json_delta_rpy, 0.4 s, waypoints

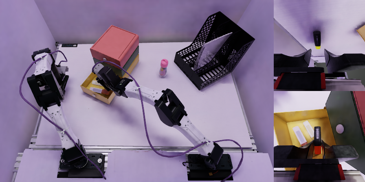R 426 214 57, 65 50 -57, 71 -67 23, 27. L 351 480 51, -17 0 -99, -9 -100 1, 49. Camera -171 25 972, 50 2 -86, 1 -100 -1

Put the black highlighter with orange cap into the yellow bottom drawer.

{"right": {"position": {"x": 8.8, "y": 1.7, "z": 4.6}, "rotation": {"roll": 0.9, "pitch": -2.1, "yaw": -2.0}, "grip": 0.00}, "left": {"position": {"x": 1.8, "y": 1.0, "z": 1.8}, "rotation": {"roll": 0.2, "pitch": -0.4, "yaw": -0.1}}}
